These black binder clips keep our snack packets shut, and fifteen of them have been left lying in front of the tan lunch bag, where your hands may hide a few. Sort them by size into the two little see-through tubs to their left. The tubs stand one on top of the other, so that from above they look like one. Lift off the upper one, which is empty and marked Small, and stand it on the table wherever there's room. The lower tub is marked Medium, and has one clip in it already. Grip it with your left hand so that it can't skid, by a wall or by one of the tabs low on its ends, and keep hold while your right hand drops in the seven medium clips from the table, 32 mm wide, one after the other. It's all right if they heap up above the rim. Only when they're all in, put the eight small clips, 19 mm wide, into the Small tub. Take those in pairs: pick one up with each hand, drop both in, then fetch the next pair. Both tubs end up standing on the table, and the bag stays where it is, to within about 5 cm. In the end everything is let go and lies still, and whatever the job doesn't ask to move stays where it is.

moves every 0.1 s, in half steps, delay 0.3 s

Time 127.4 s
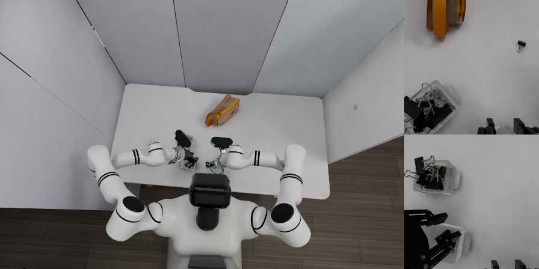C571 R513805307476597504597525499027e584714293 L492805322543589517563484424031e409710294

R572504495 L581506508514522495500e550536504
R566502497 L577508506510518495500
R558500498 L571506507510516495500
R552500498 L564504503510514495500
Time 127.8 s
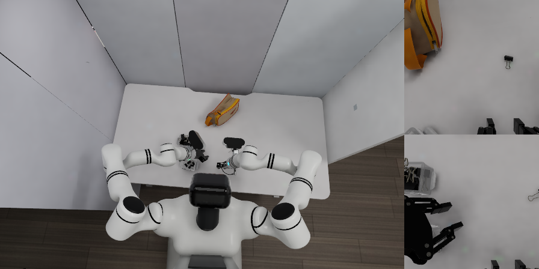C571 R526805306476597504597524499027e596712287 L506807326547586520551491414031e418716297

R542500499 L550504502508512497500
R526500500 L534502501506508500500
R520500499 L530500500504506498500
R518498499e513502483 L528502500504506498500
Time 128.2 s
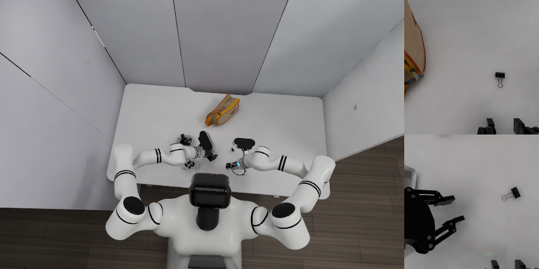C571 R537805306476597504597524499027e604709282 L518808328551584520543496410031e427719298

R520500499e513502483 L526500500502506498500
R516502495 L524500498
R512500497 L520500501502504500500e514508497
R510500499 L518500499e512510495
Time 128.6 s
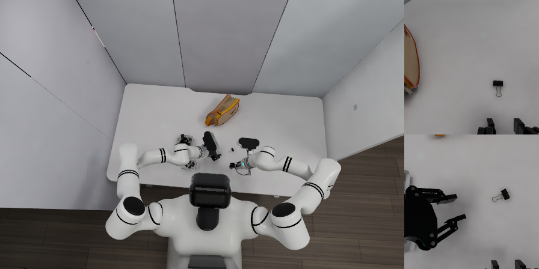C571 R541805306476597505597524498027e607708279 L522809329552583521539498408031e431720299

R512500499 L516502497502504498500
R512500499 L514504499
R510500499 L514500497
L512498495
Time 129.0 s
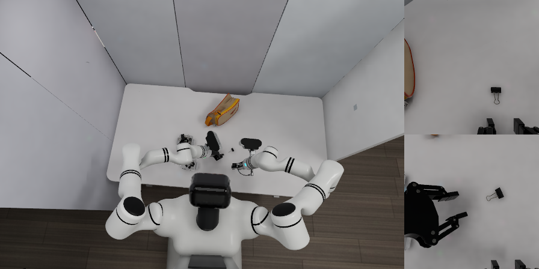C571 R544805306476597504597524498027e608708278 L525809329553582521537499407031e433721299

L508498495
L506500498
L506500498
L506498498
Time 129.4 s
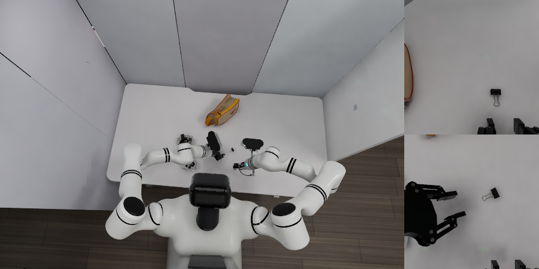C571 R545805305476597504597524498027e609707277 L527809329553582521537500407031e434721299

L504498498
hold
hold
R516496499 L529506510
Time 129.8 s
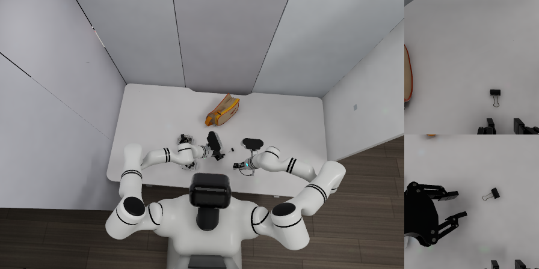C571 R545805305476597504597524498027e609707277 L527809329553582521537500407031e435721299

R534492498 L558512520502502500500
R534494499 L555506512
R518498501 L551510506
L545520515
L543520513
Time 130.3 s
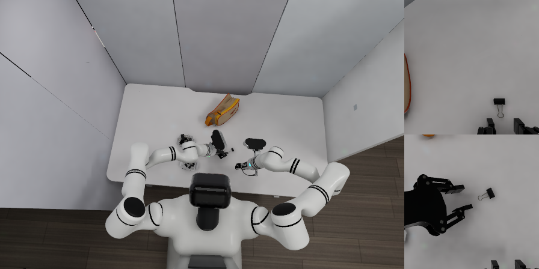C571 R549804305476597504597524499027e611705275 L533811332553582521536501407031e442721300

L536520503
L522518502
L518514501
L512510501
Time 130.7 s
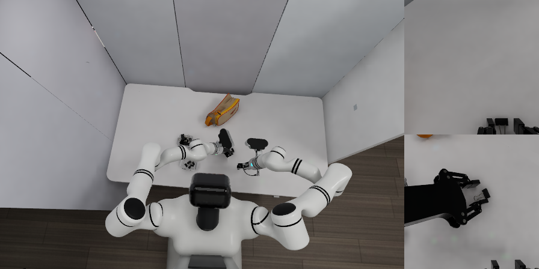C571 R550804305476597504597524498027e612704274 L541815335553582521535501406031e452722299

L508510501
L506508502498500500486
L504504502498498500486e512490505
L504502500500498500473e506490506
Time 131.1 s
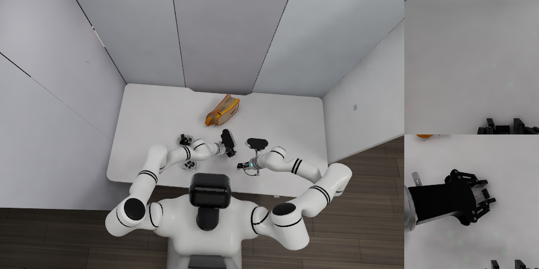C571 R550804305476597504597524498027e612704274 L544818335554582521535501406031e457723298

L500498504502500500480
L496498504500500500483
L496500504500500500483
L496500504500498500483
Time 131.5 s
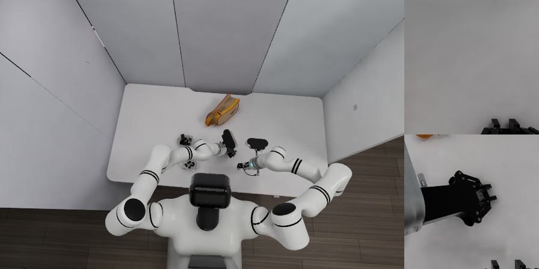C571 R550804305476597504597524498027e612704274 L545819335553582520535500406018e459722298

L496502504
hold
L492474499
L488452495
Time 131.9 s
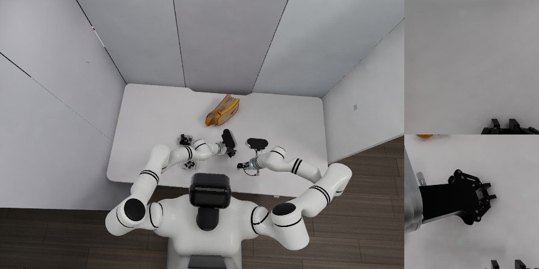C571 R550804305476597504597524498027e612704274 L545818335553582521535500406018e459721298

L482462505
L473476508
L470480496
L470482496
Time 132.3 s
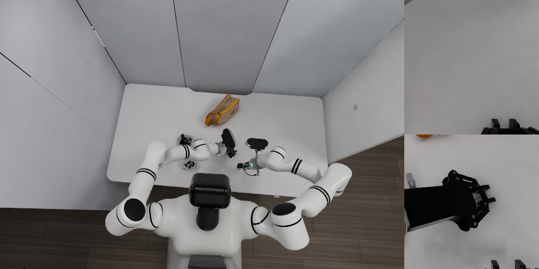C571 R550804305476597504597524498027e612704274 L544813334554582520536499407018e454719301

L472488500
L478490498
L482492499
L486494499
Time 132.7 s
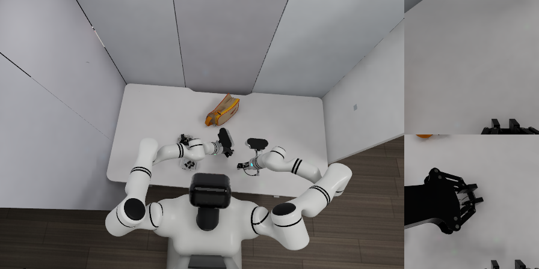C571 R550804305476597504597524498027e612704274 L539808333554582520535500407018e448717303

L488494501
L490492499
L488492499
L490494499
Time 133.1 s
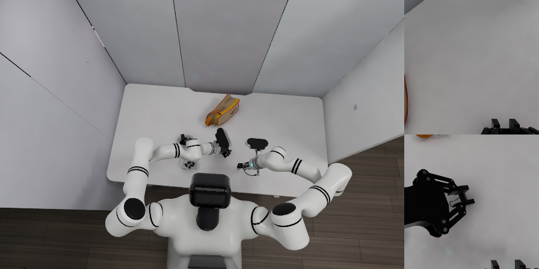C571 R550804305476597504597524498027e612704274 L536807332554582521535500406018e444716304

L492498501
L496498502
hold
hold
